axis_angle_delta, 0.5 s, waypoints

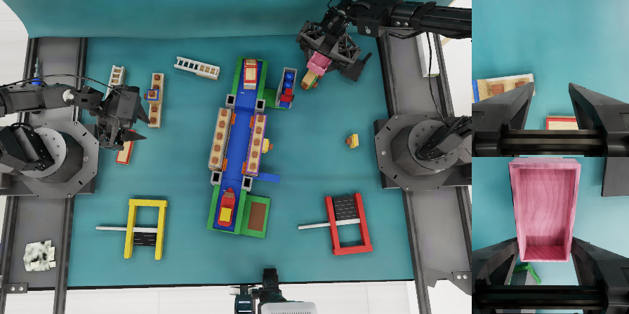R 244 -225 69, -1 1 -100, -56 -83 0, 52. L 67 239 73, -7 -49 -87, -99 17 -1, 37. Camera -164 7 800, 21 0 -98, -2 -100 0

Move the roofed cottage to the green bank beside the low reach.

right position: 0.0 0.0 4.5; rotation: -0.90 0.13 0.41 0.1; gripper: 6.2
left position: 0.0 0.0 0.0; rotation: -0.81 0.08 -0.58 0.1; gripper: 3.7
